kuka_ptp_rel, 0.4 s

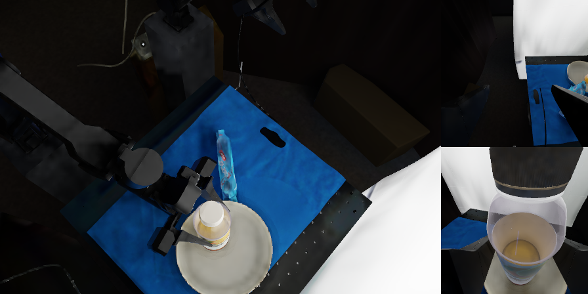R joints 15 103 58 20 -1 -1, 495 -114 140, 88 25 -41, 28 -96 1, 61. L joints 0 70 74 -43 1 1, 357 251 285, 78 -1 -62, -2 -100 0, 86. Camera 597 -209 817, -27 29 -92, 73 69 0

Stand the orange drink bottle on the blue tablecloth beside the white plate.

R: PTP_REL {A1 -2.02, A2 -8.57, A3 -0.60, A4 -8.00, A5 -1.86, A6 -0.82}
R: GRIP(52.7)
